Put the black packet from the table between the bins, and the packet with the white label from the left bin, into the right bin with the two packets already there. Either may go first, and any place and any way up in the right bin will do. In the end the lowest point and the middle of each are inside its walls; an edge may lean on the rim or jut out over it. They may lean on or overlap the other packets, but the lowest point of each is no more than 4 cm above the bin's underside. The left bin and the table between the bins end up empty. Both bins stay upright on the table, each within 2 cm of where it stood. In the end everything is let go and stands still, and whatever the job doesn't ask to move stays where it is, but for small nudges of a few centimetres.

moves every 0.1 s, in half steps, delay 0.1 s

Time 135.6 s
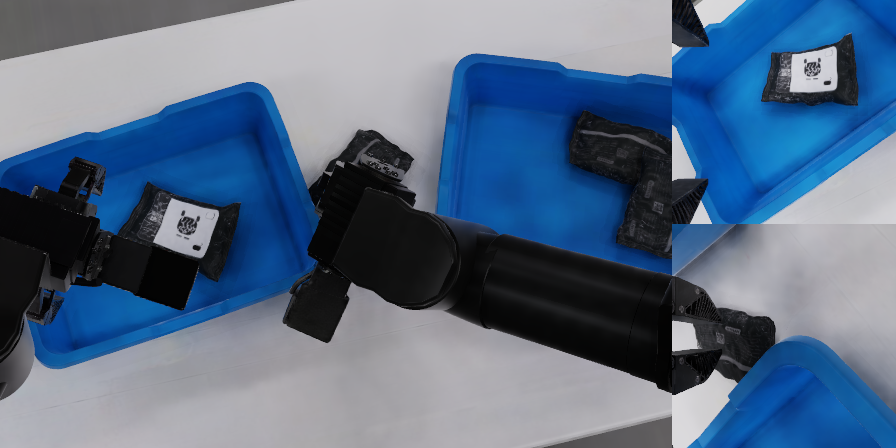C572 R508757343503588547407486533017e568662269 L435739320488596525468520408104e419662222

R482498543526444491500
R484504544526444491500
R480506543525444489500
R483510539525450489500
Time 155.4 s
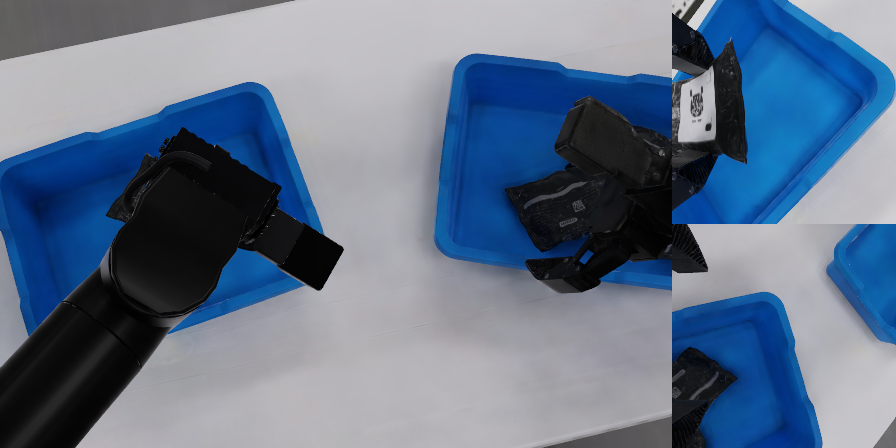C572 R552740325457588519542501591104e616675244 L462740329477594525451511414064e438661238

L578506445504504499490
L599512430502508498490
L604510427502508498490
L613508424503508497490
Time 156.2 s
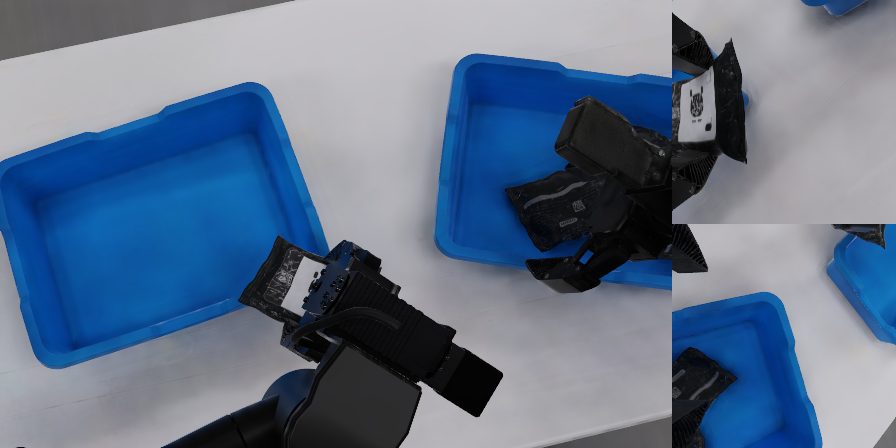C572 R552740325457588519542501591104e616675244 L498741305479593531447516417064e447673233

L568572462498502508490
L538586478498502510490
L519592486498502510490e559516493
L506576491498500508490
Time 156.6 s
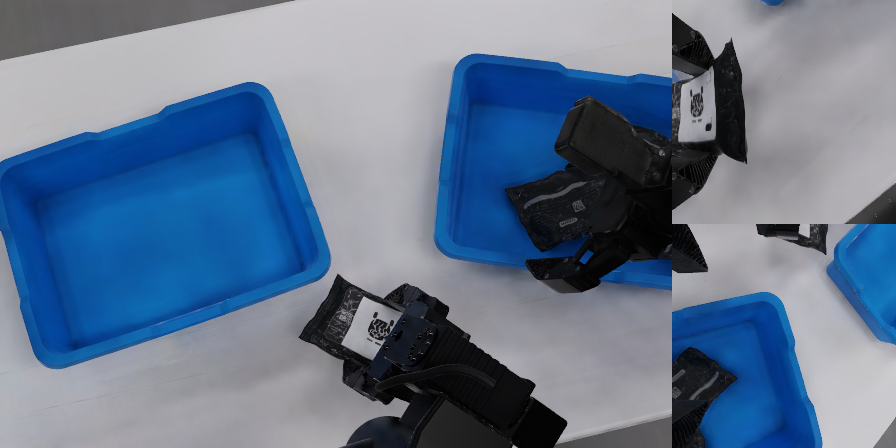C572 R552740325457588519542501591104e616675244 L510752299476592531445514418064e459678231

L503560495
L501540496
L501526494
L503512497500502500534
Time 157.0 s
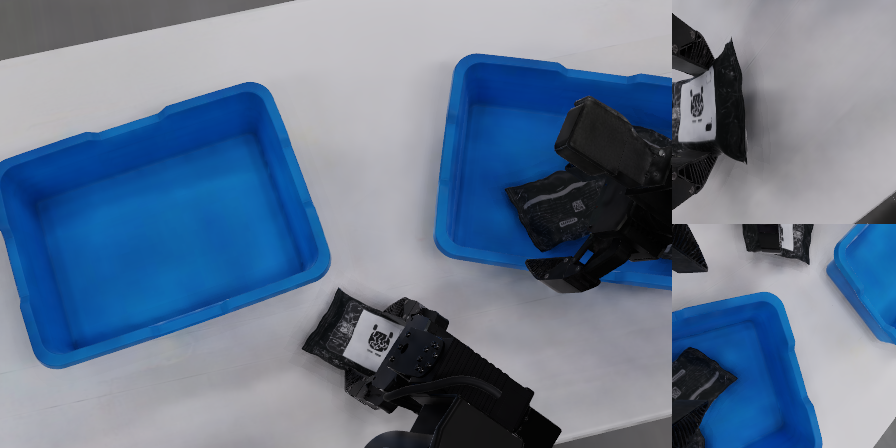C572 R552740325457588519542501591104e616675244 L510765299472591531445511417064e466680230

L505506497500502500534
L505504497500502500530
L503504497498502500513
L503504497
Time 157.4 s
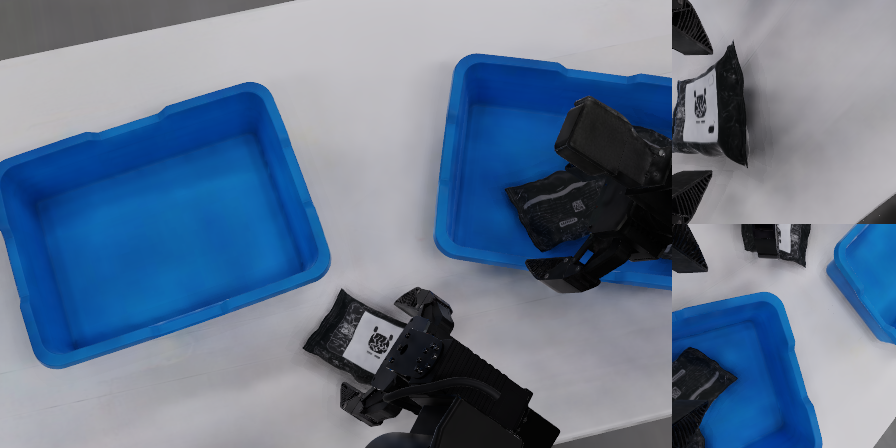C572 R552740325457588519542501591104e616675244 L510766299473591530445511417096e466680230

hold
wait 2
L500488498501500496500
L500474498501500494500
L488442499502498492505
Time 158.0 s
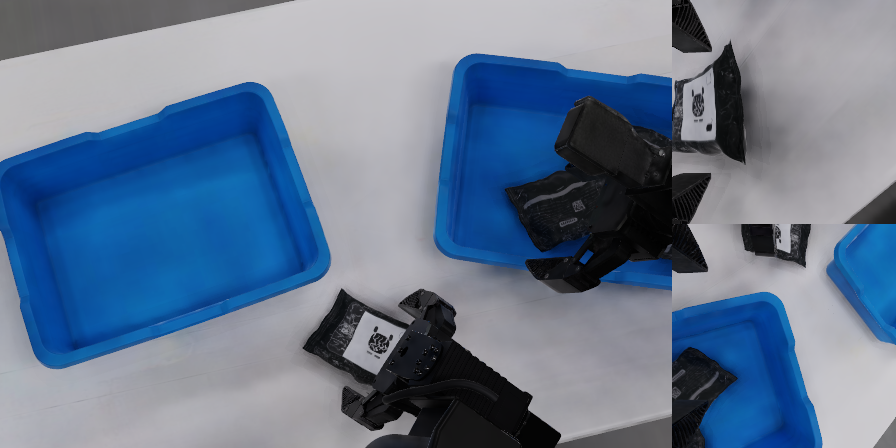C572 R552740325457588519542501591104e616675244 L511765298474592530444512418098e464680230

L477416501502498492505
R489500485500502502500 L451404499501500496505
R476500470501504506500 L434402494500500500500
R448506437501508513500 L414414491497498503500
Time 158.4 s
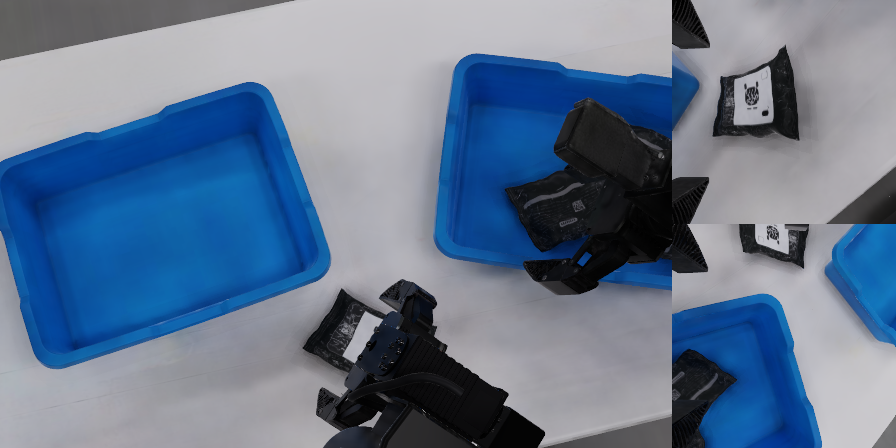C572 R550739324457588520543501590104e616676241 L503750296476593529446512417103e451676230

R433510416502510517500 L404426489497500505500
R418518396502510521500 L390444488497500505500
R419524394501512523500 L387454485497498505500
R424536399501512523500 L383464484496498507500e409446474
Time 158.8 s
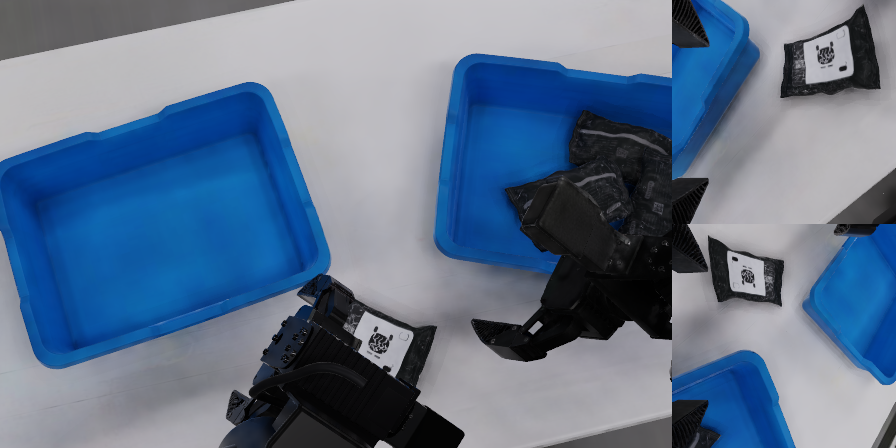C572 R536742308448581526550505587104e612685226 L482737293472592526446508416103e432668228

R433544412502512519500 L383470484497498505500e415442469
R457542435499508512500 L376476485496500507500
R473532457498506510500 L377482481494500507500
R492518482 L387486485497498505500
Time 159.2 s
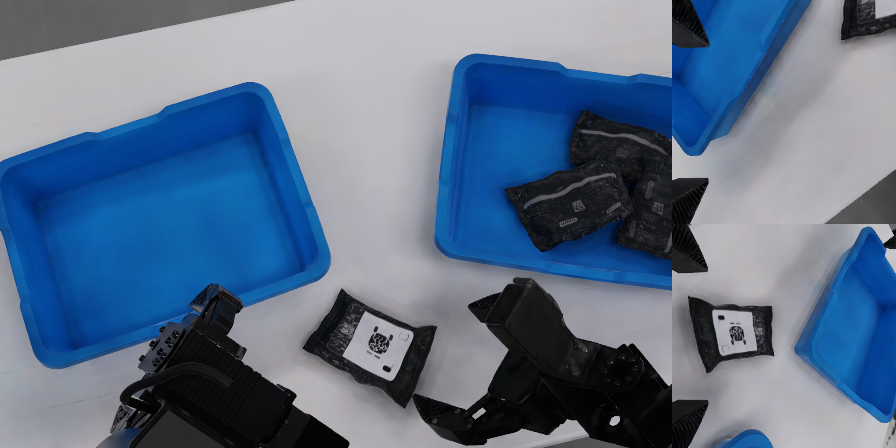C572 R523749293440574531555510583104e606691208 L456733289468592522446502416103e415659220

R500510490e505498495 L394488489499498506500
Re509496506 L426492492
R504500501 L452492496500498502500
L482494500
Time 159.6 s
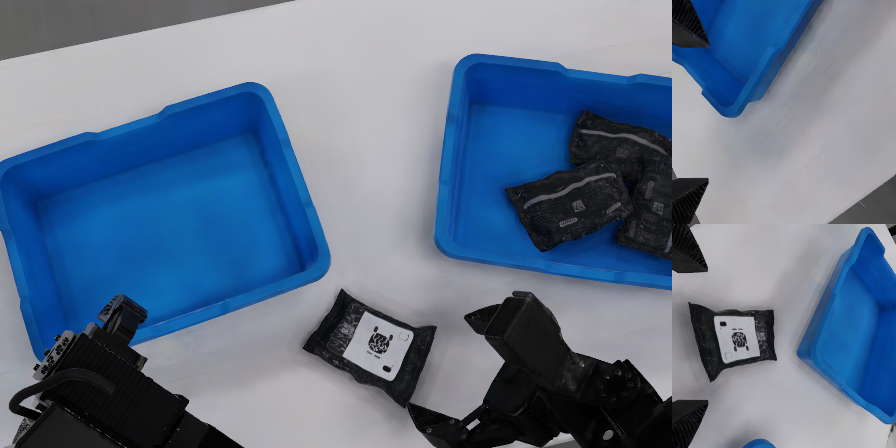C572 R523750292439573531556511582104e606691205 L438731286464591520447498415103e406652212

L493496503
hold
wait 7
R493510505501496496500
R486518509500494492500
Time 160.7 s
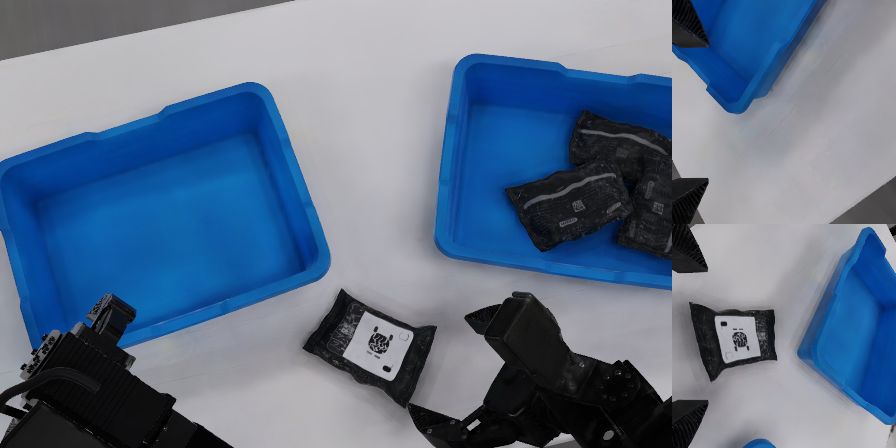C572 R523751291439573531555511583104e606691207 L436731286464591520448498415103e405651211

R469536518499490485500
R456548525498488481500
R450550524497488485500
R454548523499490487500
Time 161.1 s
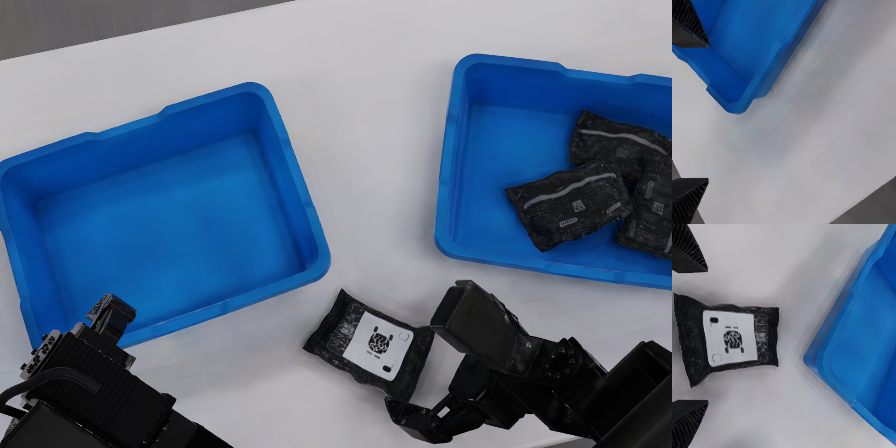C572 R517758295446580526550506586104e601693216 L436731286464591520448498415103e405651211

R467542517500494492500
R473532512
R486524507
R491516504
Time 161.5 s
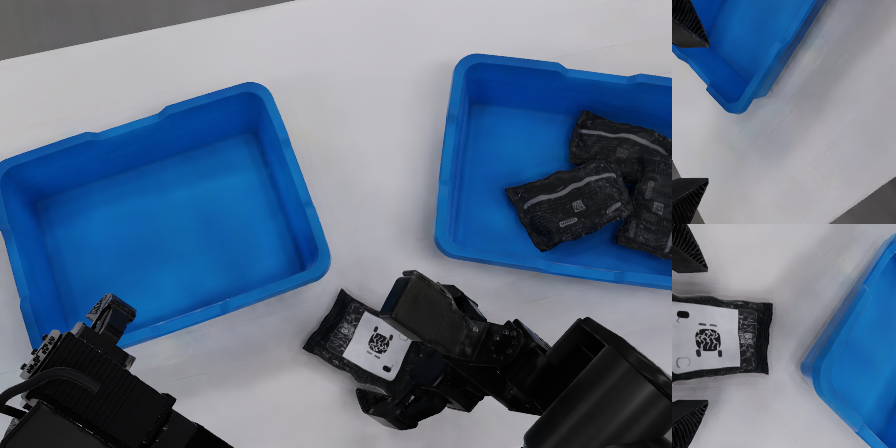C572 R510766298448582524547504588104e594693223 L436731286464591520448498415103e405651211

R495506503500500500460e499498512
R498502502500500500460e504496511
R501500504500500500460
R500500502500500500460
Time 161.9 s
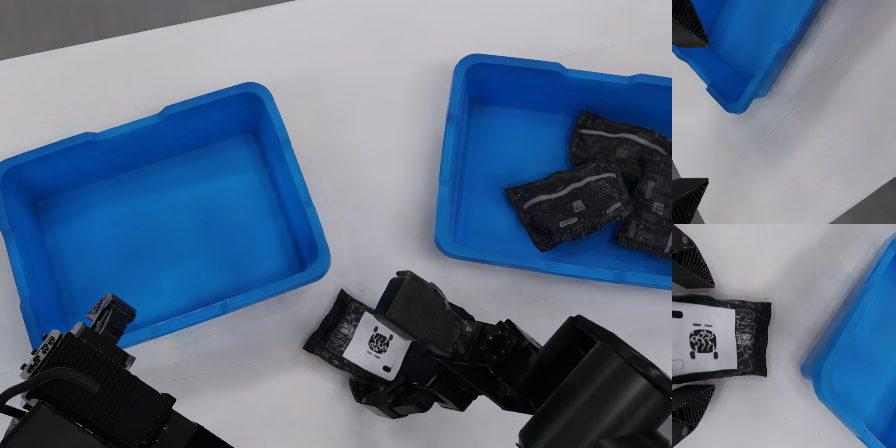C572 R509767298448582524547504588076e594693225 L436731286464591520448498415103e405651211

R500502502500500500460
R500502500500500500460
R502502498498500500460
R500502498498500500460
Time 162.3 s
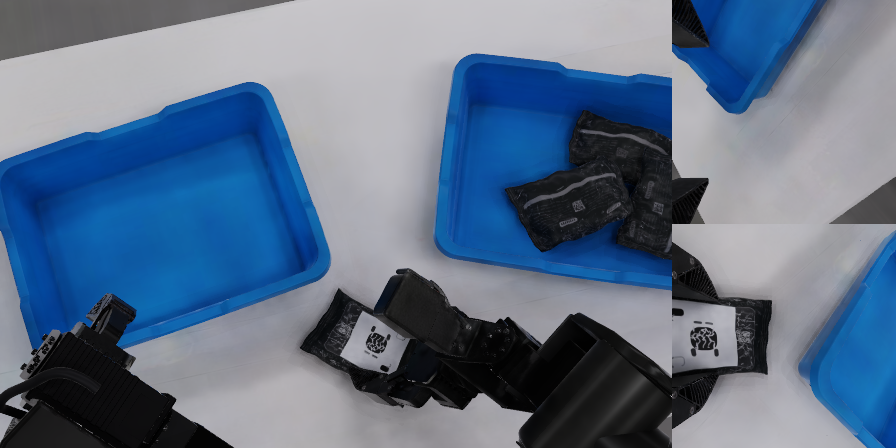C572 R509767299448582524547504588062e594693225 L436731286464591520448498415103e405651211

R500502498500500500460
hold
hold
hold
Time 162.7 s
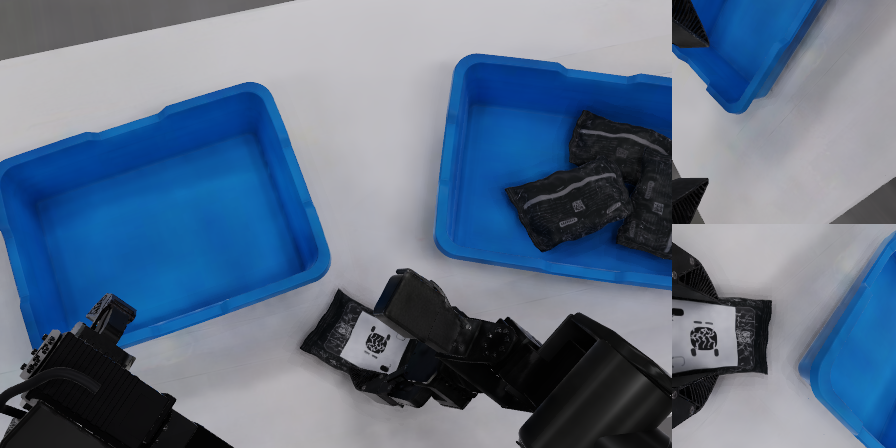C572 R509767299448582524547504588062e594693225 L436731286464591520448498415103e405651211

hold
R502486498499500504490
R502472498500502508490
R505434505504502519490
R504402509506502530490
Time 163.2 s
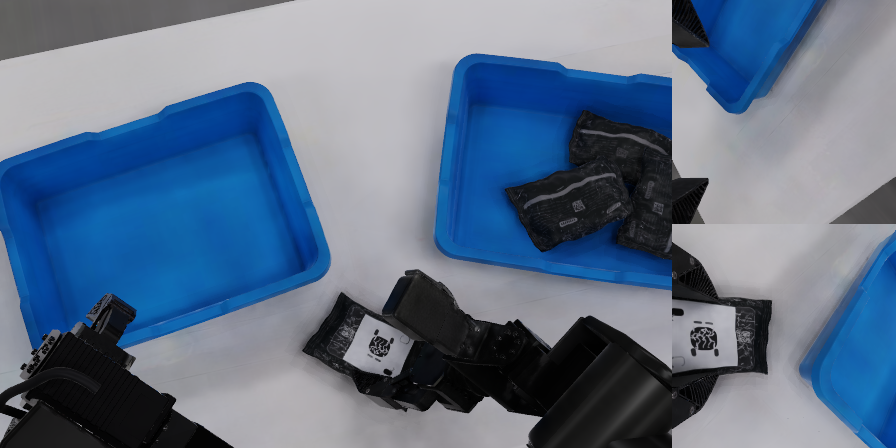C572 R510764297445580524548507588062e596693223 L436731286464591520448498415103e405651211

R515390514505504532490
R520392513506504530490
R520420513505504522490
R516446510505502515490
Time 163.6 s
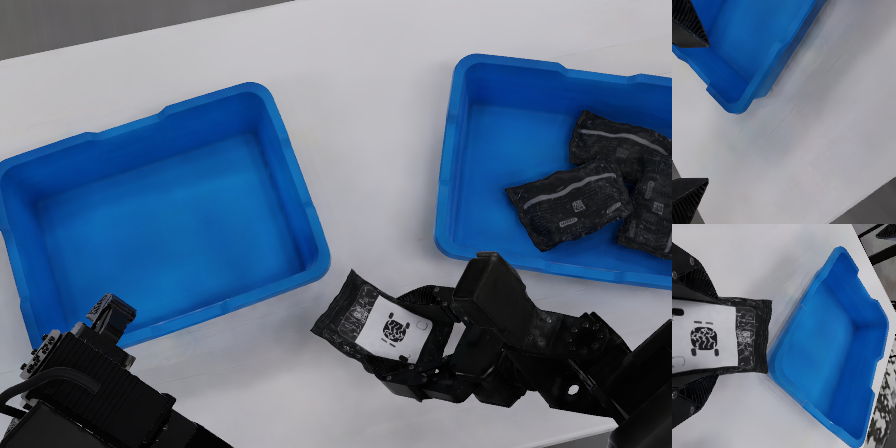C572 R512745298430567526547515587062e604691216 L436731286464591520448498415103e405651211

R507470506504500509490
R503484507
R497490503
R497490505
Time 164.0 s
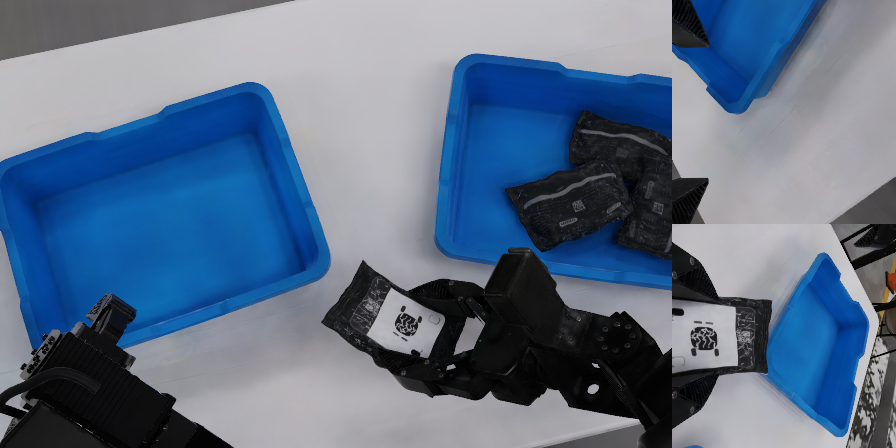C572 R514741298427563528547516587062e607691214 L436731286464591520448498415103e405651211

R497490505
R499492506
R499494504
hold
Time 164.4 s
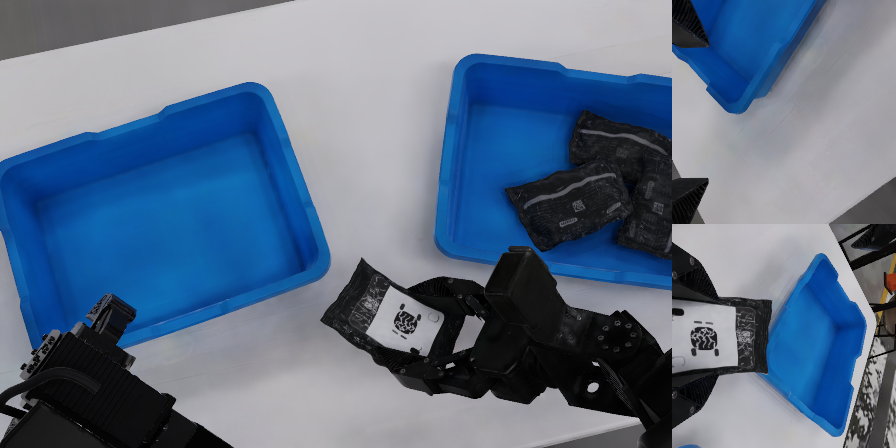C572 R514740299427562528547516587062e607691214 L436731286464591520448498415103e405651211

hold
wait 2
R509500514498506500490
R520500529494510499490
R544500561490522500490
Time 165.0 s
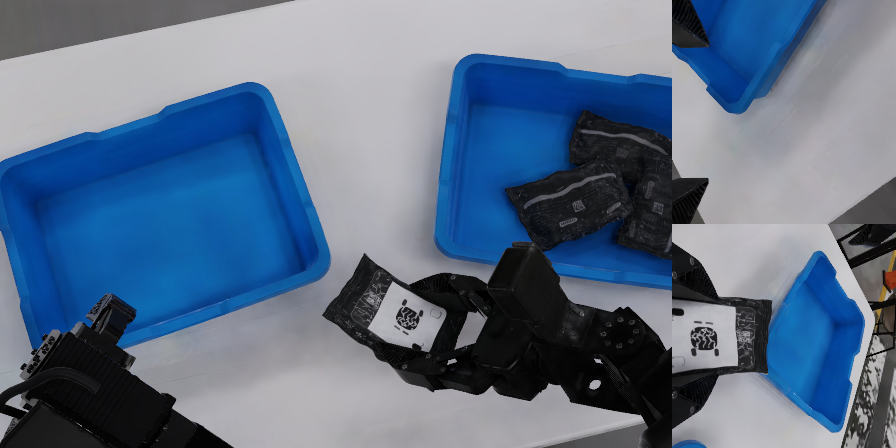C572 R515739301428563529549517586062e606691215 L436731286464591520448498415103e405651211

R561502585486532499490
R574502602484540499490
R576498609484540500490
R580500612482540500490
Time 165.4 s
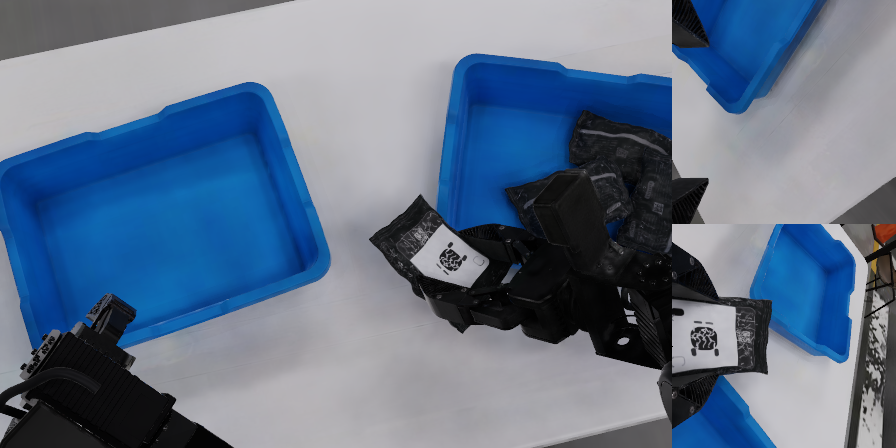C572 R527740317436567538567525571062e600692221 L436731286464591520448498415103e405651211

R581500614482542500490
R576500611484542500490
R575502607482540498490e473470584
R560526583480530487490e481462586
